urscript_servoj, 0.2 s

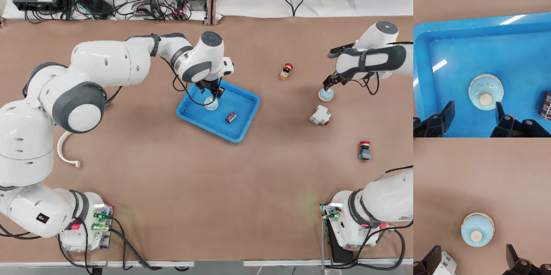R joints 0 14 -2 -133 2 147 -21, 523 -538 85, -2 0 -100, 33 -94 0, 84. L joints -30 42 -21 -89 19 128 -26, 488 27 81, 0 2 -100, -51 -86 -2, 53. Camera -70 35 1045, 35 0 -94, 0 -100 0
servoj([-0.0026, 0.2464, -0.0289, -2.3129, 0.0273, 2.5643, -0.3608]) # right
rq_move(0) # right
servoj([-0.5243, 0.7357, -0.3580, -1.5532, 0.3247, 2.2323, -0.4460]) # left
rq_move(93) # left

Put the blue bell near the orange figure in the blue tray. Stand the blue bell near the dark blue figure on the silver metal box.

servoj([-0.0053, 0.2593, -0.0241, -2.3083, 0.0273, 2.5881, -0.3840]) # right
servoj([-0.5275, 0.7324, -0.3656, -1.5489, 0.3057, 2.2326, -0.4656]) # left
rq_move(94) # left
